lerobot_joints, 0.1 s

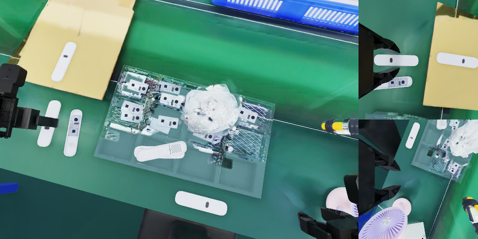R joints 68 -93 -63 -152 -153 45 -71, 215 -222 134, 16 7 -98, 37 -93 0, 49. L joints 60 75 57 -101 100 72 19, 283 553 21, 17 2 -99, 13 -99 0, 48. Camera 210 111 692, 27 6 -96, 25 -97 1
{"right_j1.pos": 68.1, "right_j2.pos": -92.9, "right_j3.pos": -63.2, "right_j4.pos": -151.7, "right_j5.pos": -152.7, "right_j6.pos": 45.4, "right_j7.pos": -70.7, "right_grip.pos": 52, "left_j1.pos": 59.9, "left_j2.pos": 75.4, "left_j3.pos": 56.5, "left_j4.pos": -101.2, "left_j5.pos": 100.3, "left_j6.pos": 71.8, "left_j7.pos": 19.4, "left_grip.pos": 51}

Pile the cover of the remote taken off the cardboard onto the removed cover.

{"right_j1.pos": 68.1, "right_j2.pos": -92.9, "right_j3.pos": -63.2, "right_j4.pos": -151.7, "right_j5.pos": -152.7, "right_j6.pos": 45.4, "right_j7.pos": -70.7, "right_grip.pos": 52, "left_j1.pos": 59.9, "left_j2.pos": 75.2, "left_j3.pos": 56.6, "left_j4.pos": -101.5, "left_j5.pos": 100.4, "left_j6.pos": 71.9, "left_j7.pos": 19.7, "left_grip.pos": 45}
